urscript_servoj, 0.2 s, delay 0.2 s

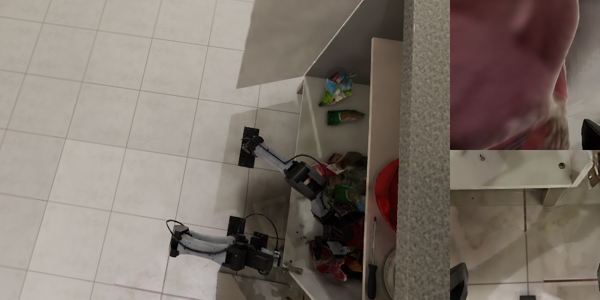R joints -1 14 24 -66 -1 0, 132 -230 132, 56 0 -83, 0 -100 -1, 97. L joints -36 141 92 22 42 11, 422 -225 97, 13 -93 -34, -98 -18 13, 85. Camera -85 -6 1169, -3 18 -98, 99 17 0
servoj([-0.0166, 0.2488, 0.4211, -1.1465, -0.0101, -0.0078]) # right
rq_move(2) # right
servoj([-0.6354, 2.4643, 1.6116, 0.3803, 0.7336, 0.1955]) # left
rq_move(34) # left

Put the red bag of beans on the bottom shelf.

rq_move(0) # right
servoj([-0.6351, 2.4641, 1.6460, 0.3731, 0.7350, 0.1880]) # left
rq_move(142) # left
